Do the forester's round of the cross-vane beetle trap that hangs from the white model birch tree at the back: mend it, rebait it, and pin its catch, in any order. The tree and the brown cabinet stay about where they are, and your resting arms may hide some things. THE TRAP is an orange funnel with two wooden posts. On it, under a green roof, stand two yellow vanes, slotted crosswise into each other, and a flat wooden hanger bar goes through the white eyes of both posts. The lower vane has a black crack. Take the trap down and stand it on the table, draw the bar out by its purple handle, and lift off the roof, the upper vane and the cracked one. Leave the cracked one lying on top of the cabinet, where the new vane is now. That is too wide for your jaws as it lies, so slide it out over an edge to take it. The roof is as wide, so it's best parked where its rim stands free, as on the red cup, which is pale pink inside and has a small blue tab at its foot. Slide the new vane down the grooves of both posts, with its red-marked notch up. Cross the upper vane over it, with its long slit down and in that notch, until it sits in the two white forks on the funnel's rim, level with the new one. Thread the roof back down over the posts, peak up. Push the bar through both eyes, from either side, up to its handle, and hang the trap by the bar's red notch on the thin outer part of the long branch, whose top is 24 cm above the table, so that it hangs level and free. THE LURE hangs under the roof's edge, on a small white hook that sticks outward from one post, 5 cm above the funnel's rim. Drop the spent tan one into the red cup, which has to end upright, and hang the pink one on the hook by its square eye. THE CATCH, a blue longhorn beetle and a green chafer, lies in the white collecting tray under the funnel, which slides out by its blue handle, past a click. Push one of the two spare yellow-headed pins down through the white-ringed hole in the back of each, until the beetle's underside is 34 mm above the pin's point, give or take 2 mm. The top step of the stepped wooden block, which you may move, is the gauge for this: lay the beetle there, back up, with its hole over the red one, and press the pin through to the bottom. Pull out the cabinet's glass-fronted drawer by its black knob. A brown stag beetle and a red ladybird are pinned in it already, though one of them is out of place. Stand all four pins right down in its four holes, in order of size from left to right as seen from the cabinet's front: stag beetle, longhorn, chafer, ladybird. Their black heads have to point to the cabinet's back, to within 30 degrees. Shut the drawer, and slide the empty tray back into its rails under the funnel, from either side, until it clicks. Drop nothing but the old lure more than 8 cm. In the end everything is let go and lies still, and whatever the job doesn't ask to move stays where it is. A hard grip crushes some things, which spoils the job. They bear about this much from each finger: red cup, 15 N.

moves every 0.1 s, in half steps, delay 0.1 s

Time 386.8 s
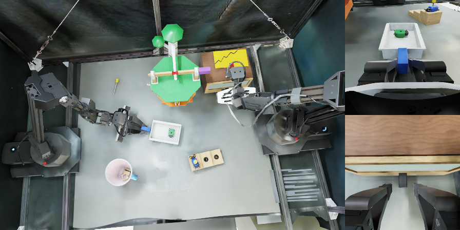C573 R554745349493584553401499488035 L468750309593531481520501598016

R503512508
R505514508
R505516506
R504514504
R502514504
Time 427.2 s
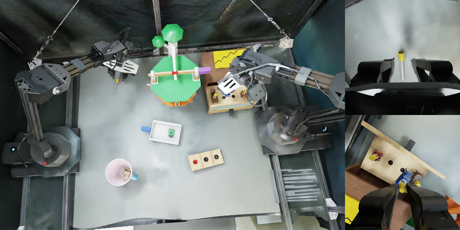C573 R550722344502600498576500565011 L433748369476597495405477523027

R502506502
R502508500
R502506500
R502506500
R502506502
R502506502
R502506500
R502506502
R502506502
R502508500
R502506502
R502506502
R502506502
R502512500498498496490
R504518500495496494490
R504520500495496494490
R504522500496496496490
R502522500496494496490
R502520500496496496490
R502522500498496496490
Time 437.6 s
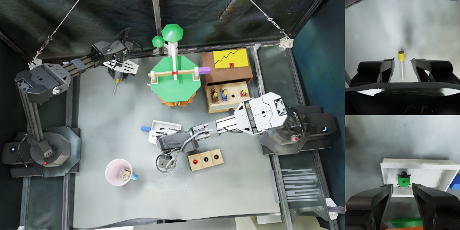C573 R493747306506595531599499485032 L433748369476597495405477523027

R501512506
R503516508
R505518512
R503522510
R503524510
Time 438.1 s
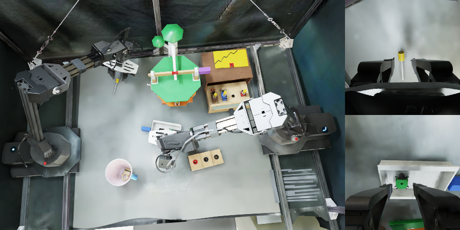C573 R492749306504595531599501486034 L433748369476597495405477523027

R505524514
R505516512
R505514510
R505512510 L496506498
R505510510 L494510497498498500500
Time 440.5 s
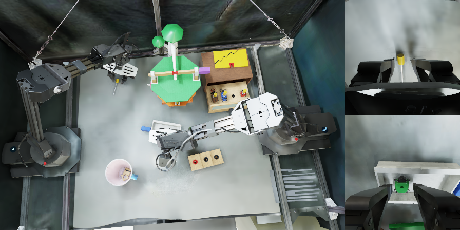C573 R492752307505595531599500485034 L432753368476597495405478523027

R502508504 L490506495501498490500
R502504502 L490506499501496488500
L492506499503496486500
L492506501503498486500
L494510503505498484500
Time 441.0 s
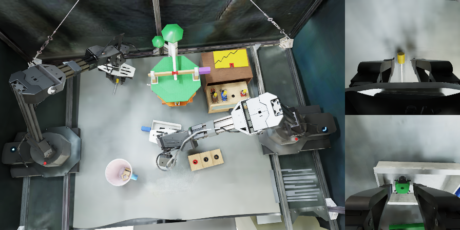C573 R493752308505595531599499485034 L432753367485599497403486521027

L497510506505496484500
L497508506503496490500
L494508505
L494508499
L494508501
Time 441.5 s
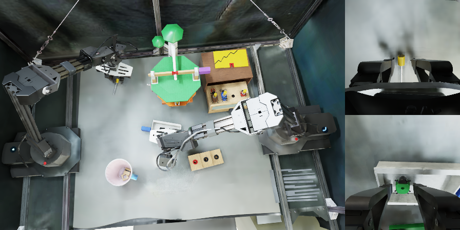C573 R493752308505595531599499485034 L432754368493600499402494520027

L494508499
L494506501
L494508501
L494506501
L494508501
L494508501
L494508501
L494506501
L494508501
L494506501
L494506499
L494508501
L494508499
L494506499
L494508499
L496508500
L494508501
L494508499
L494506501
L496508500
L496508500
R500500500500500500465 L494506499498500500473
R500500500500500500465 L494506499498500500473
R500502500500500500474 L496506498498500500485
R498500498500500500474 L496506498500500500489
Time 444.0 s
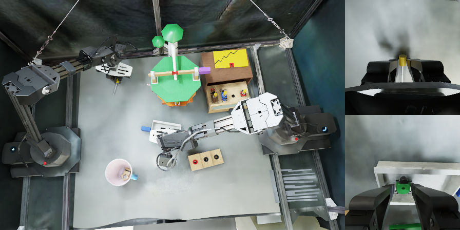C573 R493752308505595531599499485027 L432754368494600499402494520011

R500500500500500500474 L496506500498500500489
L496506498498498500489
L496506498
L496506500
R499482494 L496506500
R499466486 L496506500
R494450480498502504490 L496506500
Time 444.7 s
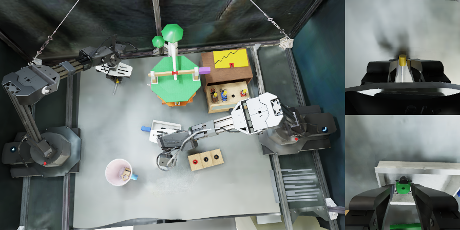C573 R494752308507595531599498484026 L432754368494600499402494520011

R486436475497504512490 L496506500
R485436469490512525490 L496506500
R483438467483518536490 L496506500
R485452469476524542490 L496482500
R486462473470528547490 L494460499
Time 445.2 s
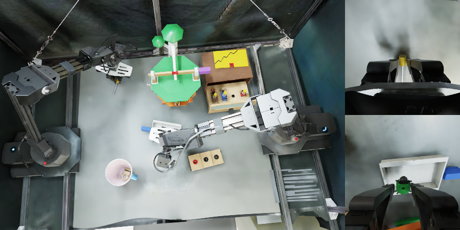C573 R492741303494597523595513472026 L431754368494600499402494520011

R484474479466532547490 L502438496500496500490
R483482485464534547490 L512424497504492498490
R481490490462534547490 L530432473504474496490
R479494490462534547490 L544442450503456494490
R481496492462534547490 L556452431503448492490
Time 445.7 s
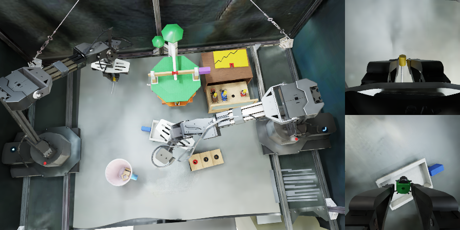C573 R488739299463593502576531443026 L433741364495600498400495503011

R484496495462534545490 L555460417503444492490
R490494499462536545490 L551468413503442492490
R492492503462540545490 L550470409503442492490
R496488502464540545490 L550476407501442492490
R502488502466540543490 L548480407501442490490
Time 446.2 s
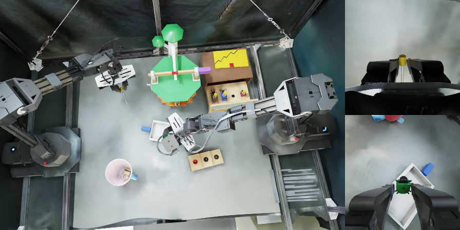C573 R487739298434574493545532416026 L444733346502600500411502454011

R504488504466542543490 L548490407499442490490
R506488503465542541490 L548496405499442492490
R508488501465542541490 L548504405497442494490
R510490503467540541490 L548512405496444496490
R511496507471536537490 L546516410494444497490
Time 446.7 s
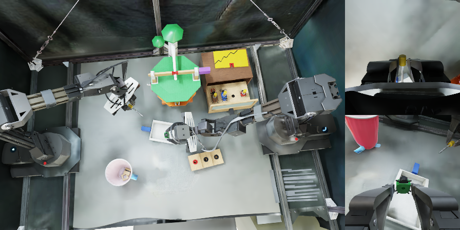C573 R487736300414551501509517402026 L453732329508600502441507420011

R511502511477532532490 L543520412494444499490
R513512511482526526490 L535522423494452499490
R513520509488520519490 L528522431494460501490
R510530501495510510490 L524526448494472503490
R508538497 L521526460496480502490
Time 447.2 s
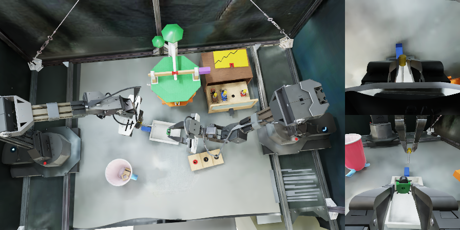C573 R489736303406532514485500401026 L462734312511599502478504402011

R506530495 L522526474496490502490
R506520495 L525524482498496502490
R505512494 L527524488
R503510494 L531520487
R505510494 L523514492
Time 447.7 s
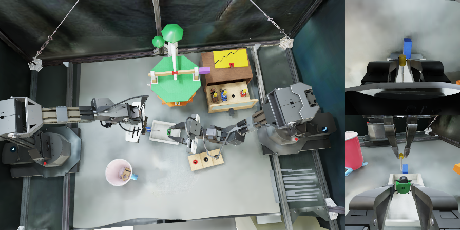C573 R489739304406531515484499401026 L467739308510599501486503401011

R505510494 L513508493
R505510494 L510506495
R503510494 L508502495
R505510494 L508504495
R503510494 L505504494
R505510494 L505504494
R505510494 L505504494
R505510494 L505504494
R505510492 L505504494
R503510494 L506502495
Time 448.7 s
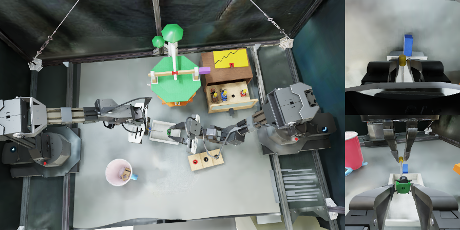C573 R489739304406531515484499401026 L468740308510599501485503401011

R503510494 L504500498
R503510494
R505510492
R505510494
R505510492
R503508494
R505510494
R505510492
R503510492
R503510492
R503508494
R505508492
R503508492
R503510494
R505508492 L506494505501502506490
R503508492 L511490511501504512490
R505510494 L509490509503502508490
